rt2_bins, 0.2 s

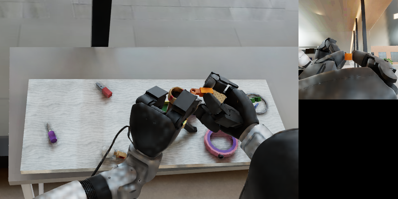R 297 -10 249, -1 82 57, 100 3 -1, 12, tips -18 90 121, -16 110 114, -53 60 56. L 277 14 252, 71 -71 1, -8 -7 99, 5, tips 0 77 124, -1 88 127, 42 40 58. Camera -135 202 780, 61 -16 -78, -8 -99 14

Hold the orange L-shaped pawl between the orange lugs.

0 128 128 128 128 128 128 255 128 128 128 128 128 128 128 128 128 128 128 128 128 128 128 198 128 126 129 128 129 129 128 128 128
